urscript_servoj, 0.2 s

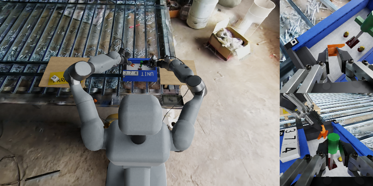R joints 29 64 -98 45 105 14 -53, 729 -23 183, 34 89 -32, 93 -37 -3, 22. L joints -53 -69 112 -71 -126 22 6, 733 80 164, 52 -35 -78, -55 -83 0, 15. Camera -197 8 1206, 51 -1 -86, 2 -100 3
servoj([0.5117, 1.1136, -1.7110, 0.7806, 1.8404, 0.2435, -0.9204]) # right
rq_move(198) # right
servoj([-0.9299, -1.2016, 1.9520, -1.2412, -2.1943, 0.3762, 0.0975]) # left
rq_move(216) # left

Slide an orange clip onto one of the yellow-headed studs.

servoj([0.5045, 1.1070, -1.7028, 0.7777, 1.8503, 0.2439, -0.9239]) # right
rq_move(255) # right
rq_move(255) # left
